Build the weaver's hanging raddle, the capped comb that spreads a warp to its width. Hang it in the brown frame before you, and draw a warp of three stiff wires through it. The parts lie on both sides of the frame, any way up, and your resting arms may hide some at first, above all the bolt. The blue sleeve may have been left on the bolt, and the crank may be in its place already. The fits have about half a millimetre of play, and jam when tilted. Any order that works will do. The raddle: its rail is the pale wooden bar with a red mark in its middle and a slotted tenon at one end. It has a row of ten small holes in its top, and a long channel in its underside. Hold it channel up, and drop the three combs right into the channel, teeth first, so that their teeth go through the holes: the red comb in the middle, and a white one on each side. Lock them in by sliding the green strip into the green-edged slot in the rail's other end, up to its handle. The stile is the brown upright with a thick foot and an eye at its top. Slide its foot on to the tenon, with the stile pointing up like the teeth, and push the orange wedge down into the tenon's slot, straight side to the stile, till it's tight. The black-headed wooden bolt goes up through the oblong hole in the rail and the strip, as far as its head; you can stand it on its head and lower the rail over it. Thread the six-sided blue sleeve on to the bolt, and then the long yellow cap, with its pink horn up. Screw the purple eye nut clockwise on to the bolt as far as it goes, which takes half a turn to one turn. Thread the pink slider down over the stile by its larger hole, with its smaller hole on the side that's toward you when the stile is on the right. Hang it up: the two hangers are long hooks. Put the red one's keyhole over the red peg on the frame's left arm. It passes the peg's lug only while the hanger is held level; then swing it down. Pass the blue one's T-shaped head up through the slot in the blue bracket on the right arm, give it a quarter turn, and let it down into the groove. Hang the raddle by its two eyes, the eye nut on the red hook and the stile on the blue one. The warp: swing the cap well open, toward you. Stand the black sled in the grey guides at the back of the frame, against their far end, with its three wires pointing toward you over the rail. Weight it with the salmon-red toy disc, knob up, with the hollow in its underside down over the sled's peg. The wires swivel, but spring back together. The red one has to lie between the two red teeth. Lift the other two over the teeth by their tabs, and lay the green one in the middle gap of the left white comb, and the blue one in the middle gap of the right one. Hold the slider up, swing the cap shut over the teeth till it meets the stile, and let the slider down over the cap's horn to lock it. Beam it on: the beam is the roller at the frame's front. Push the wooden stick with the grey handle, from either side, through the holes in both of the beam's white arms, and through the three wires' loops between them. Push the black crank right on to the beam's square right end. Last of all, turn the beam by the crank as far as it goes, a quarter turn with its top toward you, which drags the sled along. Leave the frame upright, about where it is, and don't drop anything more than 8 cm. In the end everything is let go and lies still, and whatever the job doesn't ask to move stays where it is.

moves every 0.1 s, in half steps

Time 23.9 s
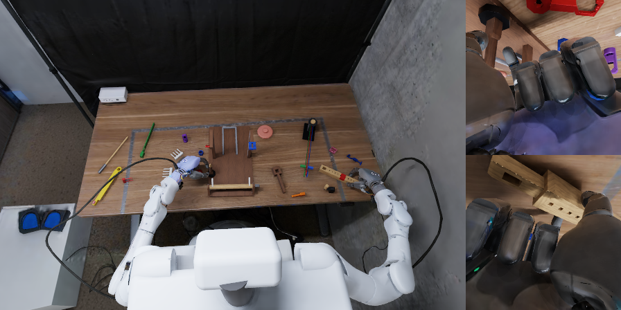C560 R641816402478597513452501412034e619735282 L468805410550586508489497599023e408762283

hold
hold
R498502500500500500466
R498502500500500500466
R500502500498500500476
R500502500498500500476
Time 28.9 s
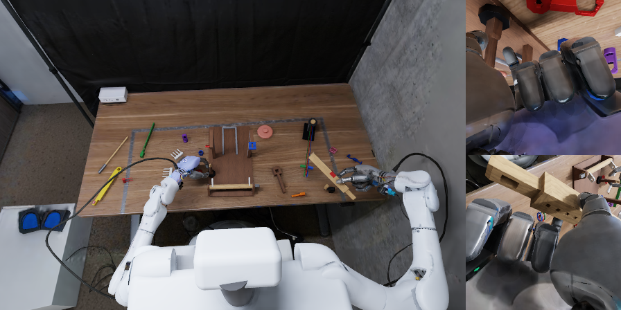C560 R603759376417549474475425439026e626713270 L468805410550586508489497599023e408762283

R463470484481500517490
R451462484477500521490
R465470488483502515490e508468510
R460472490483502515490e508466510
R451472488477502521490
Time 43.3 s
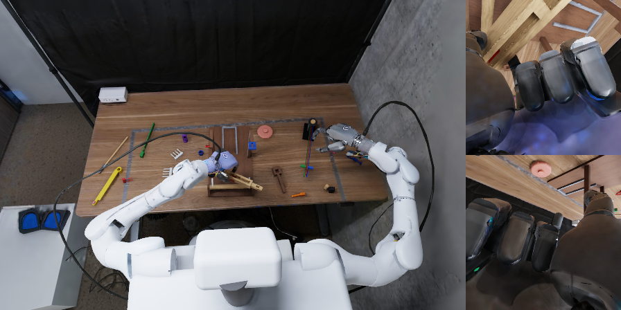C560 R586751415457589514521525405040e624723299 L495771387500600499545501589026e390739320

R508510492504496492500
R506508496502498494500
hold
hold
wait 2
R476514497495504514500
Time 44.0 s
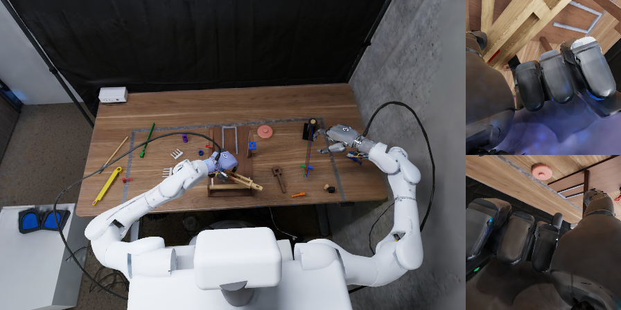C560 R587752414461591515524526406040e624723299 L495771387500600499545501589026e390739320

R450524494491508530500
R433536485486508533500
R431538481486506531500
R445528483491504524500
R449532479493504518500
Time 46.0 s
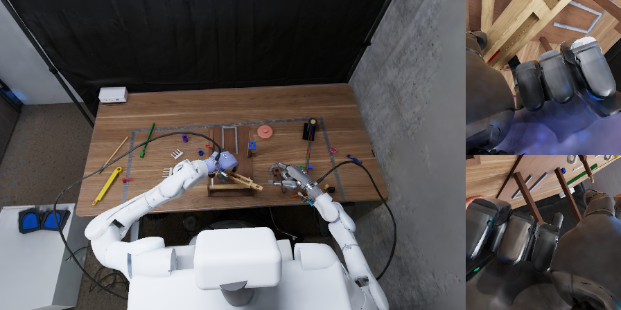C560 R539782391418556513493512401040e603750268 L495771387500600499545501589026e390739320

R462516466499504512505
R454516460501510518505
R441528445497510522500
R446512447499514528500
R452500450502518532500
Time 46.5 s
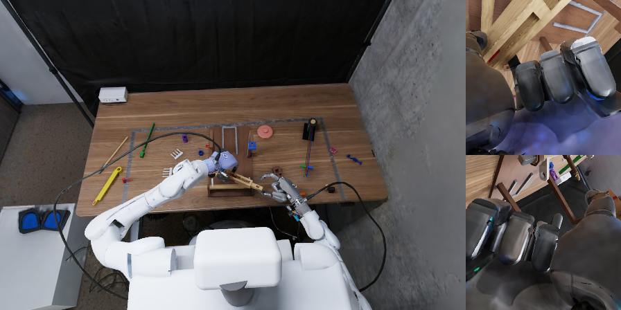C560 R530785383412543521482511402043e594753258 L495771387500600499545501589026e390739320

R462490456502518534500
R474482465500516534500
R485470475502516534500
R491464482502518536500
R497460486502518536500
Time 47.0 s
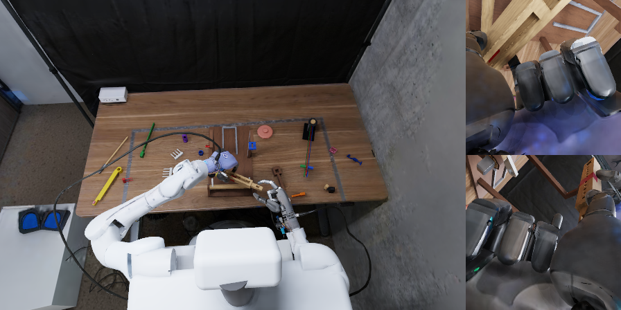C560 R524777375408511538462505408043e579755249 L495771387500600499545501589026e390739320

R498456490502518536500
R498474494501510522500
R494494496500502508500
hold
hold
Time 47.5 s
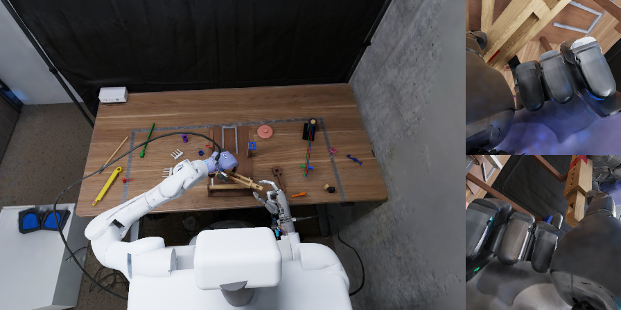C560 R524773374410500544456500410043e574756247 L495771387500600499545501589026e390739320

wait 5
R486498507
R473498515
R475498511
R481496511
R481498511
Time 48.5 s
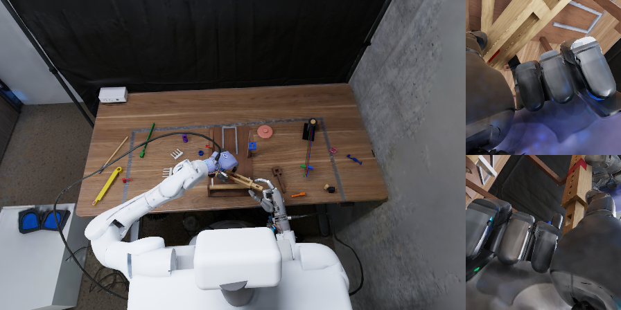C560 R520773376410499544456500410043e571757248 L495771387500600499545501589026e390739320

R479498511
R484498507
R486498507
R486500507
R486500507
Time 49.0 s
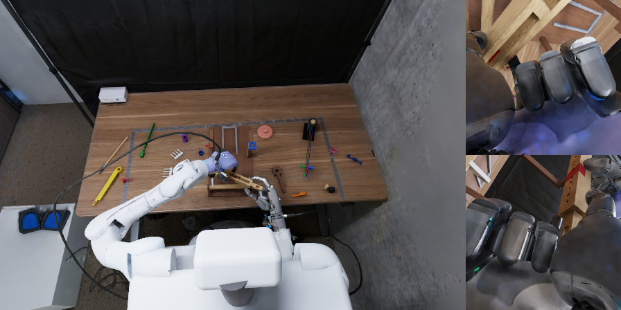C560 R515773378410499544456500410043e569758249 L495771387500600499545501589026e390739320

R492496506498500498489
R498494504498500498489
R500494500
hold
hold
hold
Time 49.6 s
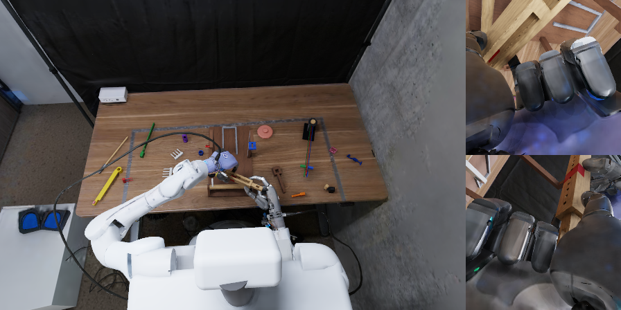C560 R515772378410500544456499410034e568758249 L495771387500600499545501589026e390739320

R502500500500500500466
R502500500500500500466
R502500500500500500476
R502500500500500500476
R502500500500500500476
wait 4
L500500500500500500514
L500500500500500500508
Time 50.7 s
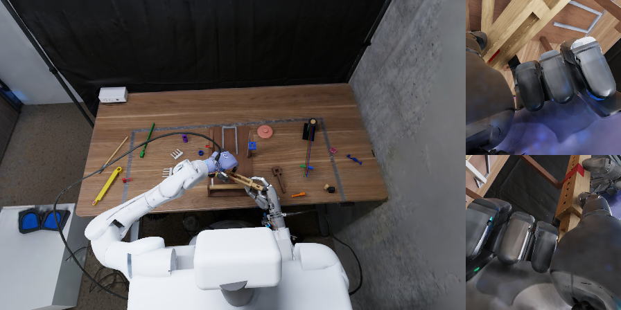C560 R515772378410500544456499410027e569758249 L495771387500600499545501589026e390739320

L500500500500500500507
hold
hold
hold
L498500502500500500511
L494500502500500500511
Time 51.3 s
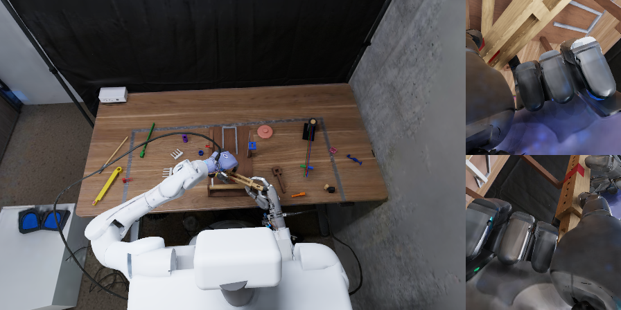C560 R515772378410500544456499410027e569758249 L495771387500600499545501589033e390739320

L496500502500500500505
hold
hold
hold
L500478500
L502456500
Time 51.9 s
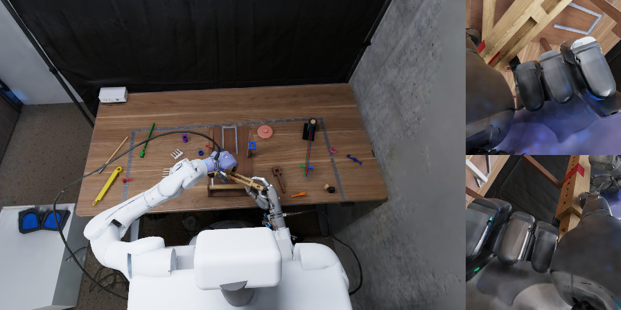C560 R515772378410500544456499410027e569758249 L495769387499600498545502589038e389737320

L490430504504498502500
L476420501506498504500
L444422505511496513511e461434512
L415430510515496521511e446414497
L417464516517498525512
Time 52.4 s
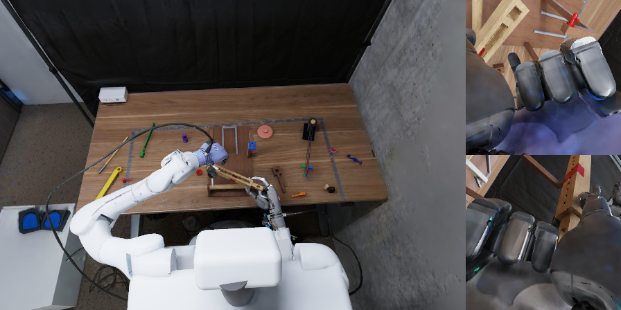C560 R515772378410500544456499410026e569758249 L484754388491600503542502591047e384726323

L429496521519502525508
L443514515513504521500
L449528518511504521507e477466475
L451538526513504521506e481474477
L451550522511506523500
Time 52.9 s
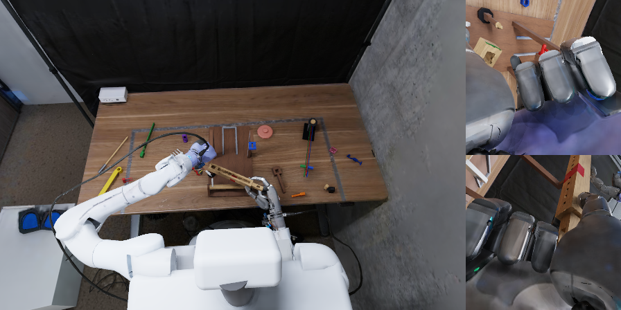C560 R515772378410500544456499410026e569758249 L468757394471594518545497589059e377717317

L469534511505504512500
L473538511503504512506
L465546524509506516506
L459560526509506518500
L473544513503504512500
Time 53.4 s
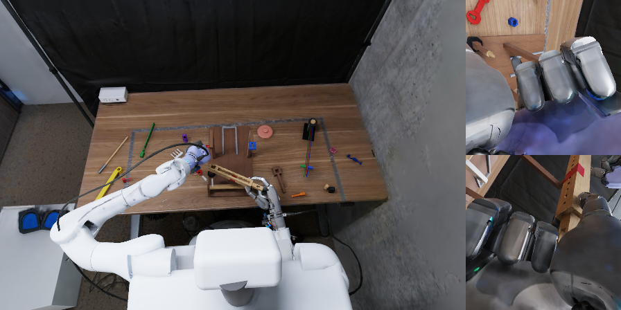C560 R515772378410500544456499410026e569758249 L459768401459587528550496587064e376717313

L475546513502504510500e505522488
L469550527507506514500e505526486
L464558532507506514500
L477540519504504508500
L479544517504506510500
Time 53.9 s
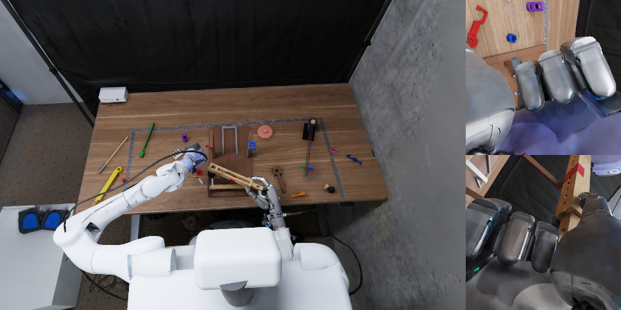C560 R515772378410500544456499410026e569758249 L452778407451580536555496584064e377721311

L473550529507508512500
L468564531505506514500
L479546517502504510500e510528496
L483546517502506508500e510526496
L474546535508506510500
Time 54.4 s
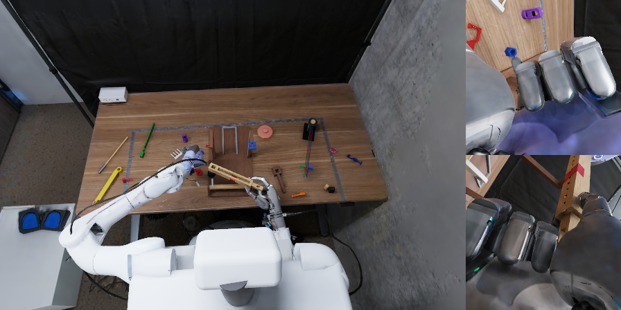C560 R515772378410500544456499410026e569758249 L446788415446571544560496580064e378726310

L466558538505506512500
L481546517502506508500
L481544521502506508500
L478548535506508508500
L472558535504506510500
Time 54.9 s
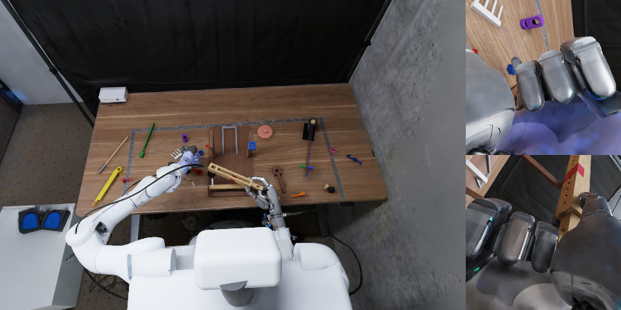C560 R515772378410500544456499410026e569758249 L440800424443564551565498576064e381730312

L479542523502504508500
L485532521502504506500
L487528523504504504500
L487528519502504504500
L489524515502504504500
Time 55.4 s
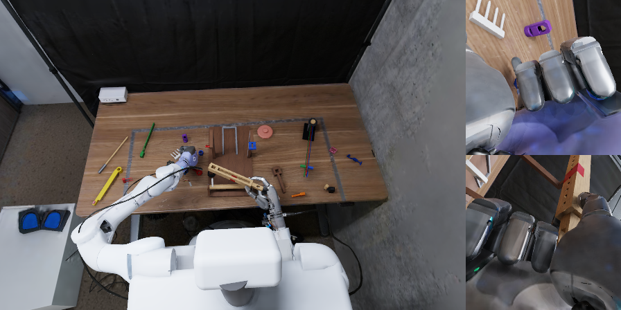C560 R515772378410500544456499410026e569758249 L436807429442560555568499573064e383733313

L493518514
L496516510500502502500
L496512510
L496512510502502502500
L496512510
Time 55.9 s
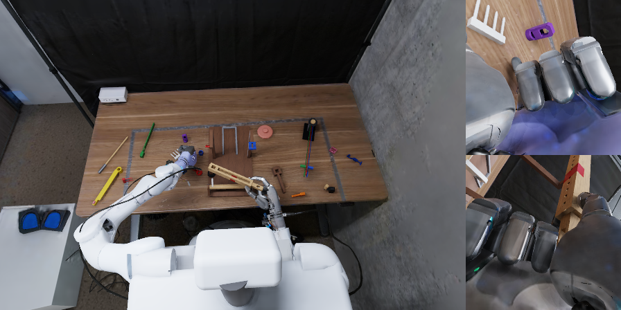C560 R515772378410500544456499410026e569758249 L434810432442558557570500572064e384734315

L498512508500502502500
L498508506
L502504502
hold
hold
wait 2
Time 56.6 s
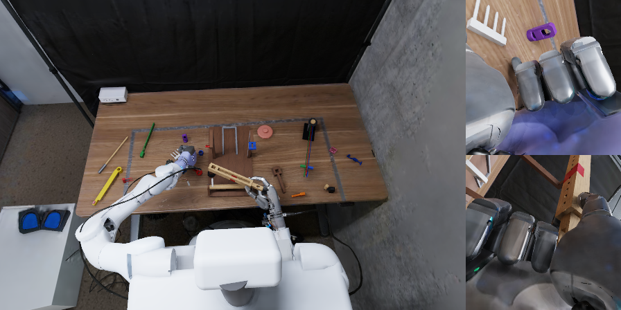C560 R515772378410500544456499410026e569758249 L433812433442557557570500571064e385735315

hold
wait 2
L490508510
L481516517
L481514513
L485512511
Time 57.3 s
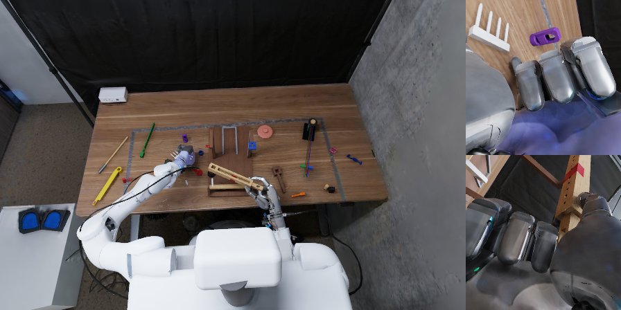C560 R515772378410500544456499410026e569758249 L431814435442557557570501571064e386735316

L487510513
L485510513
L487508511502498502500
L492506510
L494508508
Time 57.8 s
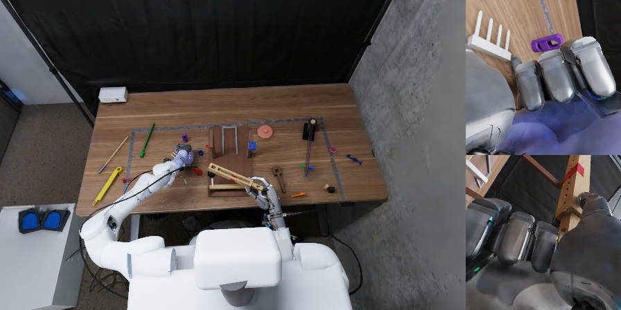C560 R515772378410500544456499410026e569758249 L429816438441556558570500571064e387736317

L492508508
L496508502500500500492
L500508496498500500492
L502508494
L500506494
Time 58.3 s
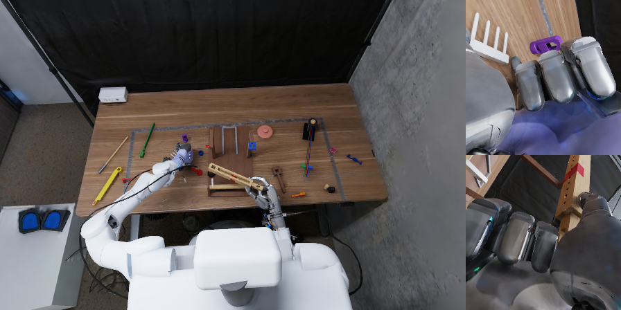C560 R515772378410500544456499410026e569758249 L428816439441556558570500571059e387736318

L500506494
L500506494
L500506494
L500506494
L500506494
L500506496
L500506496
L500506496
L500506496
L500506496
L500504496
L500504496
L500504496
L500504496
L500504496
L500504496
L500504496500500500460
L500504496500500500460
L498502498500500500460
L498502498500500500460
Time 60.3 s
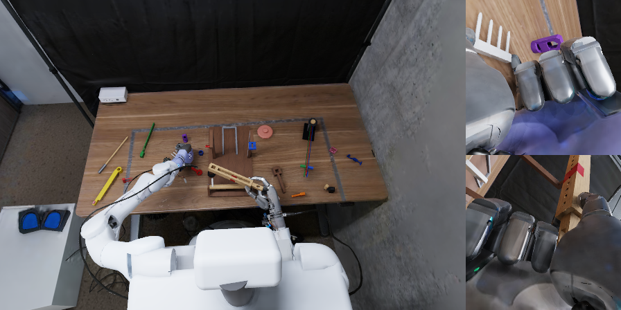C560 R515772378410500544456499410026e569758249 L429817439441557558570500571049e387736318

L498502500500500500460
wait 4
L498486498
L498472498
L498460504
L499448512
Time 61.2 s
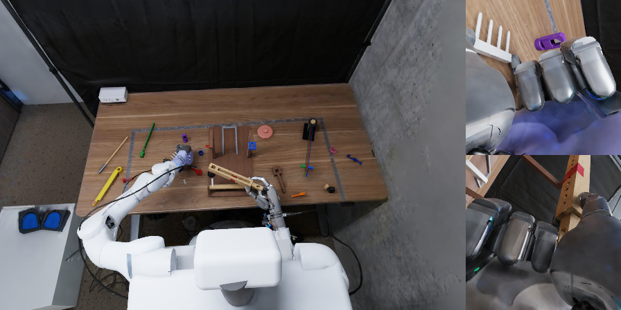C560 R515772378410500544456499410026e569758249 L429815436441558556570502571049e386735317

L499452520506498500490
L499466520506498500490
L499478516
L501478516506500498490
L501478516506500498490
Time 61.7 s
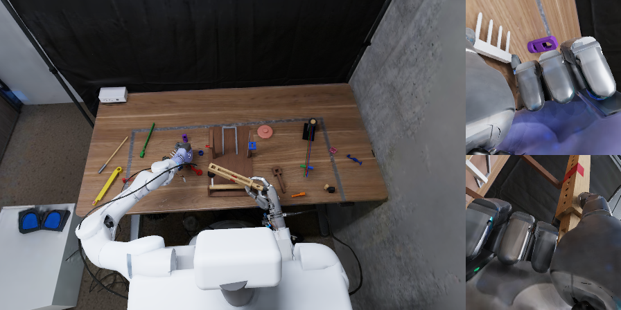C560 R515772378410500544456499410026e569758249 L428812437441558556570502571049e385733317

L499482512
L498486510
L498486510
L498486510
L495486512
L495486512
L498490508
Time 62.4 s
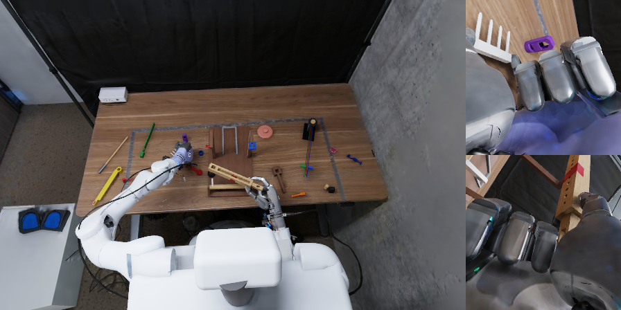C560 R515772378410500544456499410026e569758249 L429811438441558557570501571049e385733317

L498490508
L496490508
L496490508
L496490508
L496492508
L496492508
L498494504
L498494504
L498494504
L498494504
L498494504
L498496504
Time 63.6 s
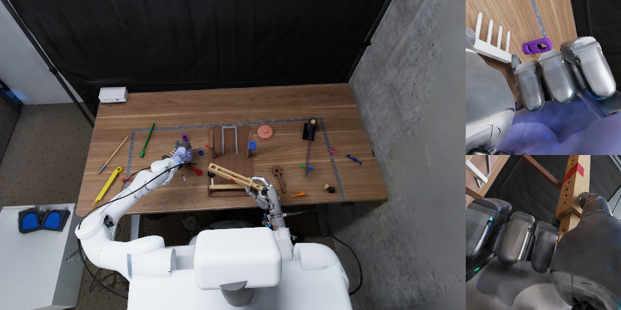C560 R515772378410500544456499410026e569758249 L428810438441557557570500571049e385733317

hold
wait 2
R500502500500488500490 L513482481492504494490
R500502502500478500490 L526466459487508485490
R504500506502478500490 L530456461489510483490
R504500506502478500490 L532456460487510483490
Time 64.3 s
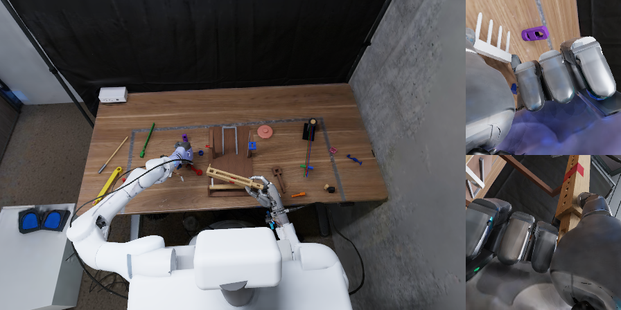C560 R515773379405499531469499405026e576759255 L433804431450568554573499568049e381727315

R504502504500476500490 L534456454485510483490
R502502504500476500490 L532452460487510485490
R500502504502476500490 L532454460487510485490
R502504504502476500490 L534452458485510483490
R502504506500478500490 L532452458485510483490
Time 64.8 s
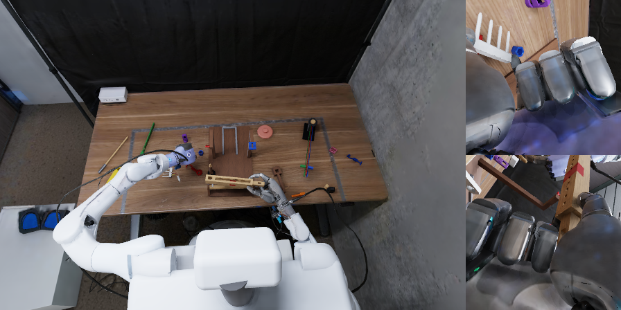C560 R516773379400499510490499400026e586760266 L441793419466582547578497562049e376719313

R502504506500478500490 L532450460485510485490
R500502504500476500490 L534452460485510487490e496488498
R502502506500476500490 L536450460487512487490e498494498
R500502504500486500490 L521470477492506492490
R500502504500486500490 L521472477492506492490
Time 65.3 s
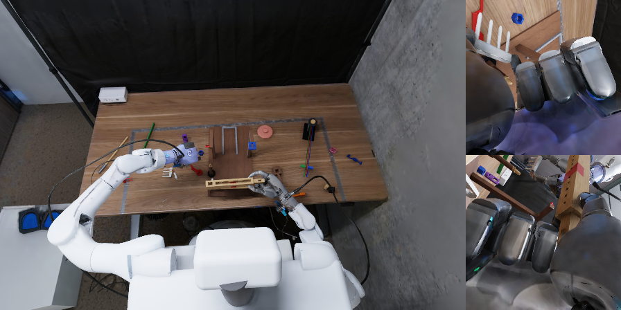C560 R516774380400499492508499400026e592761278 L449783410478590539582495557049e375715313

R500504502500480500490 L532464462487510487490
R504502506502476500490 L534452462485510487490
R502502506502486500490 L517470481490506494490e504508506
R502504506500486498490 L519474481492506494490e508514510
R502504502500480500490 L536464468487508487490
